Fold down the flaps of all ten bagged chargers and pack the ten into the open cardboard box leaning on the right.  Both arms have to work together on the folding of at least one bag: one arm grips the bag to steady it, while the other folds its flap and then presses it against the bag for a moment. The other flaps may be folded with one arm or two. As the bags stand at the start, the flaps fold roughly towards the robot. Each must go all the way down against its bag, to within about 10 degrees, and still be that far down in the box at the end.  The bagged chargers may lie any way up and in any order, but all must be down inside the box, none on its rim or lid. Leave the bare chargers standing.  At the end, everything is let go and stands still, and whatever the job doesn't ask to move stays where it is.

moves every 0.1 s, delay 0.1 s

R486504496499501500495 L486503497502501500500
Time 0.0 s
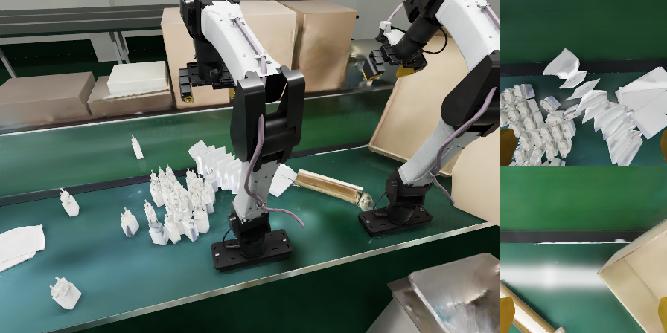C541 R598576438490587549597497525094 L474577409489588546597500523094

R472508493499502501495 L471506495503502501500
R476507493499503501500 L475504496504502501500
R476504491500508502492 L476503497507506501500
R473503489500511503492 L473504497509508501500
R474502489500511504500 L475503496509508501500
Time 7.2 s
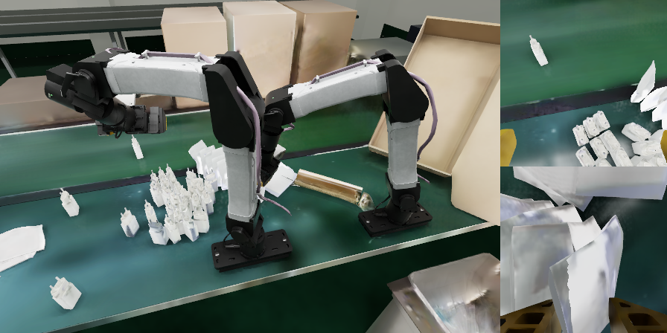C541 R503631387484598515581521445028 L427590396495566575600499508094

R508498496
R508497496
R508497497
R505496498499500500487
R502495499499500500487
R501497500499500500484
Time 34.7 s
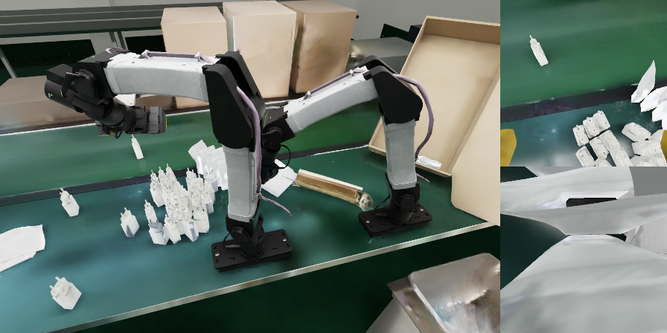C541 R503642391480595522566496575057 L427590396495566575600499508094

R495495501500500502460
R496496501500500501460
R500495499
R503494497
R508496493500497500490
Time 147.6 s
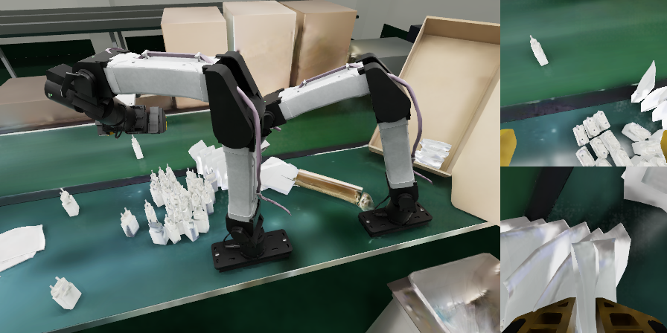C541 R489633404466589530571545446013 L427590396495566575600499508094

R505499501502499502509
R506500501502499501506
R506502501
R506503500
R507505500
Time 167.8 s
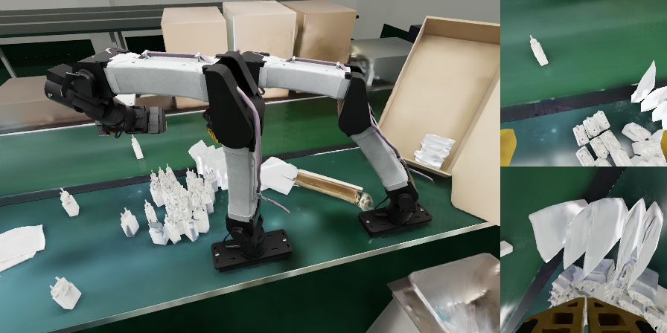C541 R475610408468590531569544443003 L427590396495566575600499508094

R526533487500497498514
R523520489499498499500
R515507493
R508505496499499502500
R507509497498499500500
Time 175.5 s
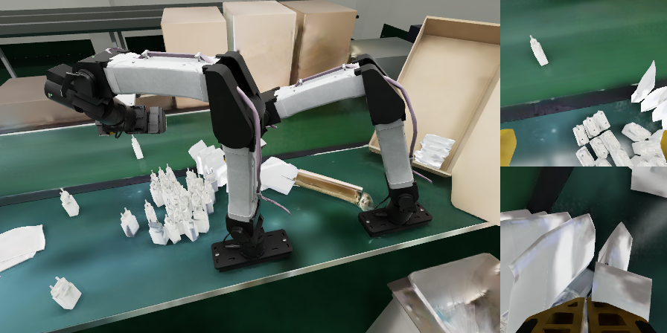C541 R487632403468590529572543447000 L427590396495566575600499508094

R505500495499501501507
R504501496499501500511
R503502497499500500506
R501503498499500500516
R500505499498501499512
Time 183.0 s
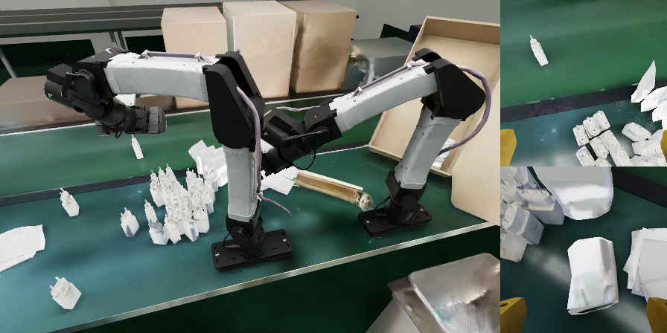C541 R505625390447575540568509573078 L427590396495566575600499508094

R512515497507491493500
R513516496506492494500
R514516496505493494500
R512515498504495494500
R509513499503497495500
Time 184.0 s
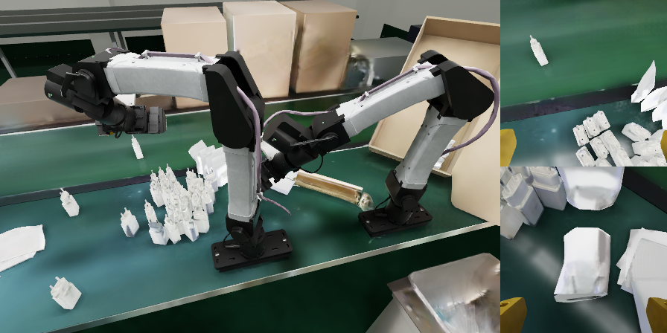C541 R508627389446574539558499582078 L427590396495566575600499508094

R503507500
R502506500
R502505500
R502506500
R501505500
R501505500
R501504500
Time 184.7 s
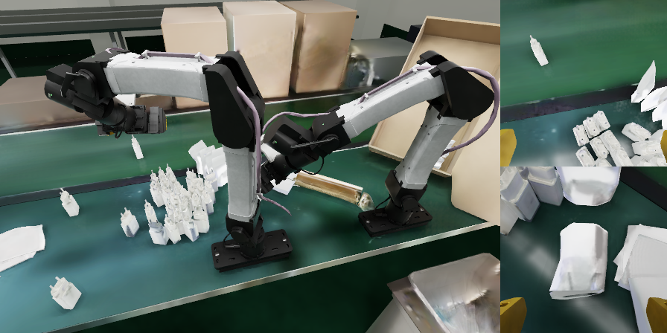C541 R509628389447575540558497582078 L427590396495566575600499508094

R500503500
hold
hold
hold
hold
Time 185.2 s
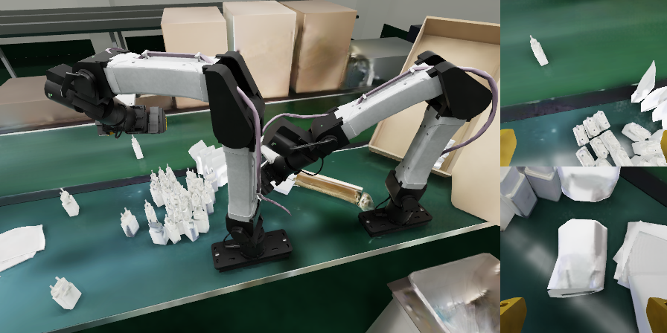C541 R509629389448576540558497582078 L427590396495566575600499508094

hold
R490510502497502498500
R479521503495505494500
R479516503495505496500
R475511508496504502500
R474509512497503506500
R477506510497502505500
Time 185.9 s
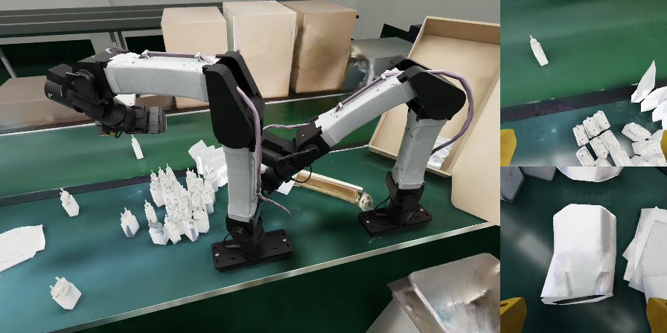C541 R505640389456581540559493580078 L427590396495566575600499508094

R481509511497501503500
R479506510498501505500
R478505510498500505500
R481505509498500504500
R481502508498500504500
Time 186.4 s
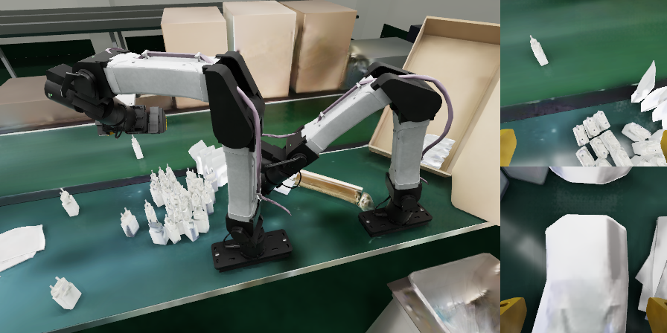C541 R501647393457581540560493579078 L427590396495566575600499508094

R481500508498500505500
R483498507498500505500
R484497507498500504500
R484497506498500504500
R483497506498500505500
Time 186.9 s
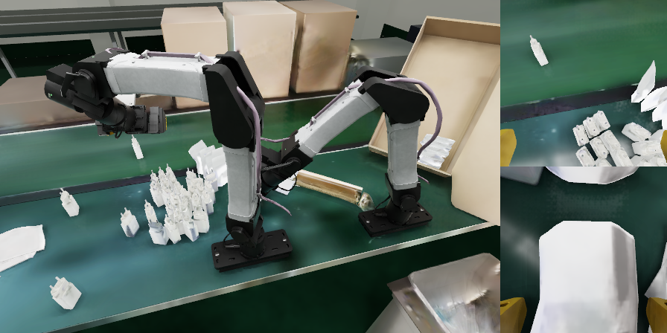C541 R499651394457581540561493579078 L427590396495566575600499508094

R484496506498500505500
R485495506498500504500
R486493505498500504500
R486492505498500505500
R488491504498500505500
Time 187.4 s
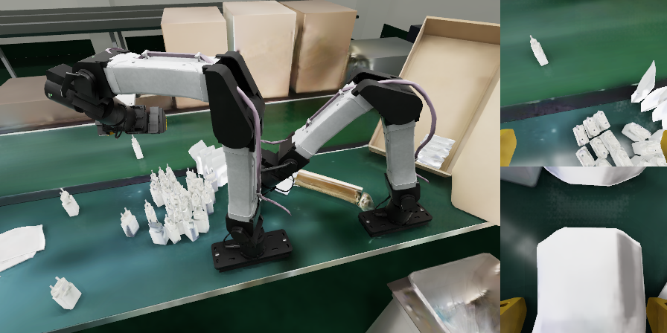C541 R498653395457581539560494579078 L427590396495566575600499508094

R488492504498500505500
R489492504498500504500
R489492504498500504500
R491493503499500503500
R494496501
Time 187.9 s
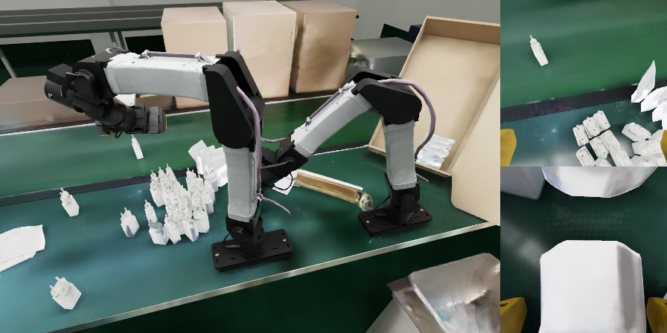C541 R496652396455580539561496579078 L427590396495566575600499508094

R497498500
hold
hold
hold
hold
R500500500500500500460
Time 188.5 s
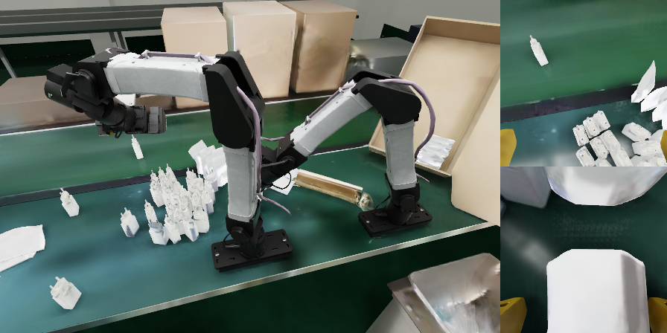C541 R495651396454580538560497580078 L427590396495566575600499508094

R500500500500500500460
R500500500500500500460
R500501499500500500460
R500500499500500500460
R500500499500500500460
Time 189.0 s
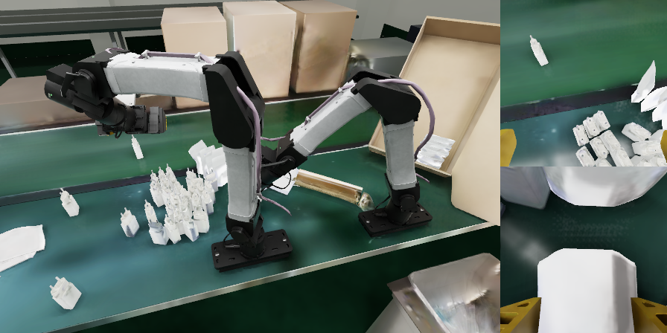C541 R494651396454580538561497580054 L427590396495566575600499508094

R500499499503500503490
R501499499505500507490
R508501498506501506490
R520506495507501502490
R522505491508501502490
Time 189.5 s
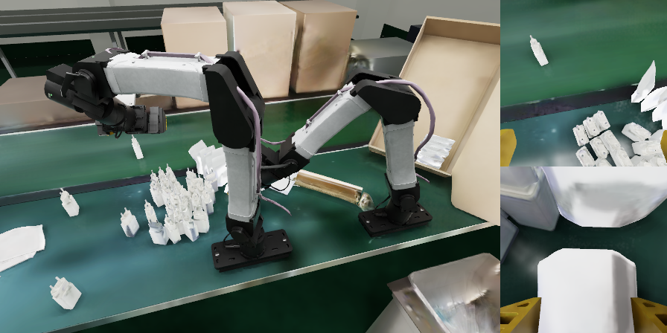C541 R491650397445573541561501579054 L427590396495566575600499508094

R525507488507500502490
R526511487505500500490
R526515487503500498490
R524518487502500496490
R524520487501500496490
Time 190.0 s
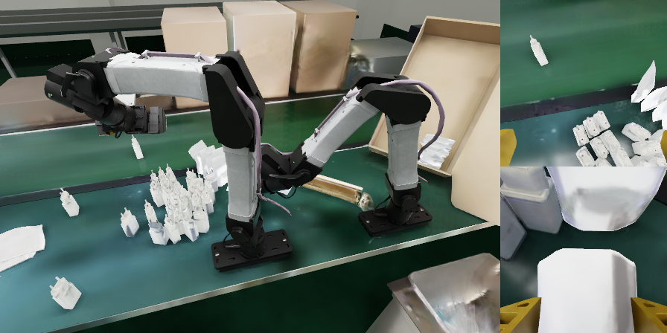C541 R493647395439563548562500579054 L427590396495566575600499508094

R524521487500499495490
R524522487499499495490
R522521489498499495490
R517514493498500497490
R511509494
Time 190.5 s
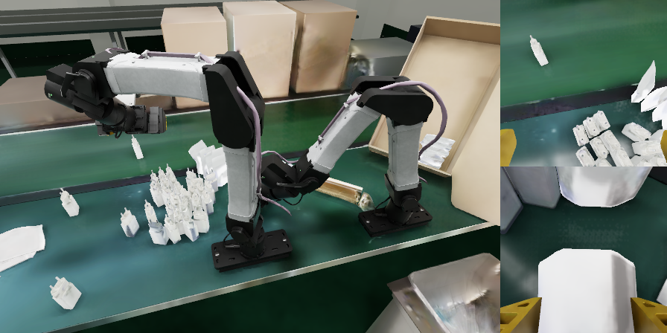C541 R498651393439563549561497579054 L427590396495566575600499508094

R511509494
R511509494
R511509494
R511509494
R511509494499500497490
R510509495499500497490
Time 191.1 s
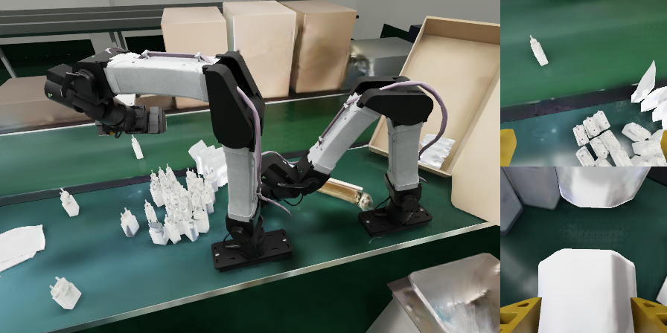C541 R498650393439562550562498579054 L427590396495566575600499508094

R509509496498500496490
R509509496498500496490
R507507497498499497490
R507507497499499497490
R504498498499499497490
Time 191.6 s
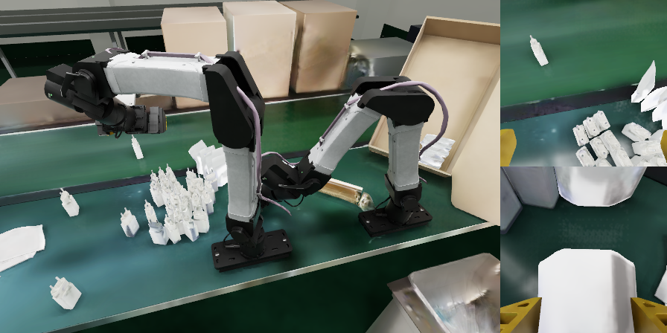C541 R498650392439561550562498578054 L427590396495566575600499508094

R500489500499499497490
R499473501
R495455503
R493432508500501506490
R488410514500502511490
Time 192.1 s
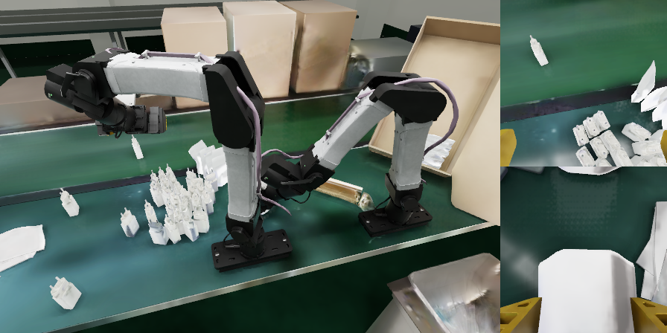C541 R506650391448571547560491579054 L427590396495566575600499508094

R482420514501502514490
R492424522500506514490
R509431529498509508490
R516434535497512508490
R511433535497513513490
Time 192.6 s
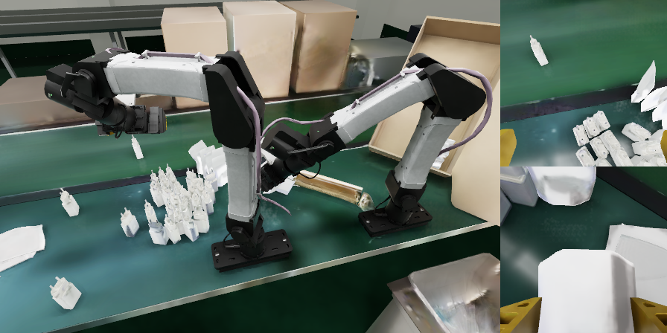C541 R511631395452573548564493576054 L427590396495566575600499508094

R513443533497512512490
R509456525498509510490
R510460526498510510490
R515461528498511509490
R522461533498513509490
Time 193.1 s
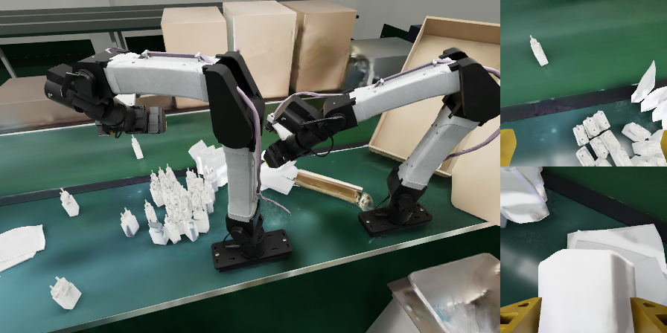C541 R521622404458576549575499566054 L427590396495566575600499508094

R513461527500510510490
R514463527500510509490
R519467528499510508490
R526467532498512508490
R517467526500509509490
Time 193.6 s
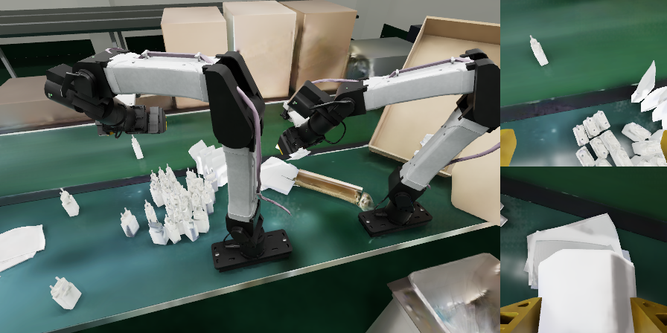C541 R533618413466580550585502553054 L427590396495566575600499508094

R518469524500509508490
R522471525500509507490
R528470529499511507490
R519469525501508507490
R520470524502508507490
